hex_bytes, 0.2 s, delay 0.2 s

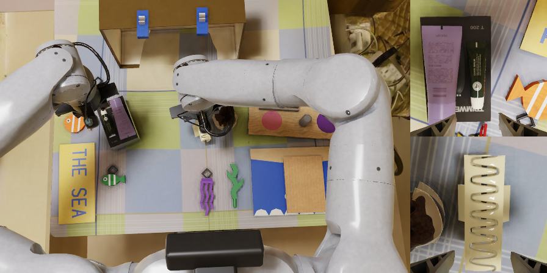R -13 1034 285, 1 100 0, -97 1 -25, 34. L -263 956 280, 0 100 0, -93 1 -37, 26. Camera 1116, 0 98 22, 100 0 0

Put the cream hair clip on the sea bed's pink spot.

84780685880080080071A800800800800800800B08
